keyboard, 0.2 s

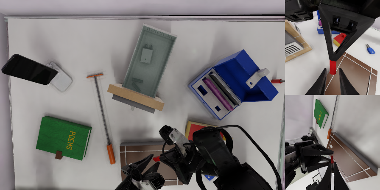R 57 448 -235, -72 64 -26, 55 76 34, 6. L 24 470 -257, 67 57 48, 60 -3 -80, 29. Camera 599, -2 100 -8, 100 2 0

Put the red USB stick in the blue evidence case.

R> f1 x6 L> a7 r5 s6
